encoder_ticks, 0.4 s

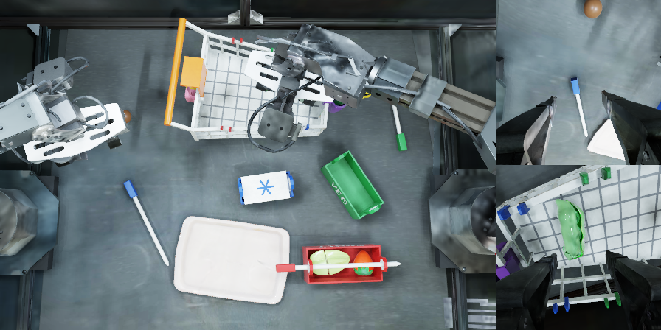R joints -31 20 -5 0 72 -101, 239 -77 121, 2 2 -100, 32 95 3, 48. L joints 30 -17 35 2 72 -81, 126 253 151, 2 1 -100, 34 -94 0, 48. Camera 0 1 862, 14 -1 -99, 0 -100 1
1690,2277,1987,2048,2872,894,48,2394,1855,2442,2067,2863,1124,48

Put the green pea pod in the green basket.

1687,2286,2003,2049,2866,890,47,2394,1855,2442,2067,2863,1124,48
